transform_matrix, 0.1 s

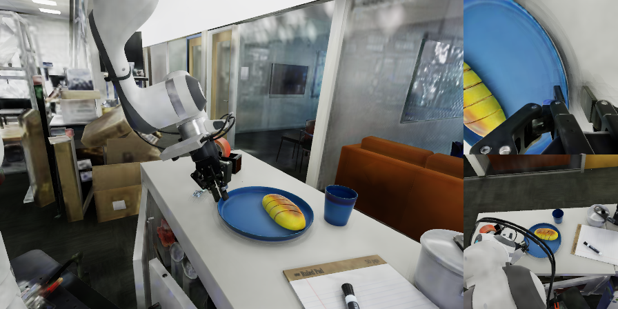R 483 -92 22, 0 -45 -89, 0 89 -45, 24. Camera -36 -402 349, 83 45 -32, 49 -87 5
matrix: -1.000 0.002 0.000 0.483 0.002 0.893 -0.450 -0.092 0.000 -0.450 -0.893 0.022; gripper: 0.024

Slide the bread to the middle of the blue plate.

matrix: -1.000 0.003 -0.002 0.481 0.003 0.891 -0.454 -0.093 0.000 -0.454 -0.891 0.024
